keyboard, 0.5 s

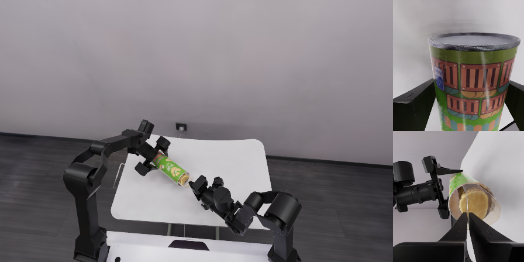R -12 768 332, -70 26 67, 26 96 -9, 1. L -155 821 464, 39 92 9, 60 -33 73, 65. Camera 890, 1 78 62, 100 -1 0

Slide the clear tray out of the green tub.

R> d19 r4 s18 x1 L> x7
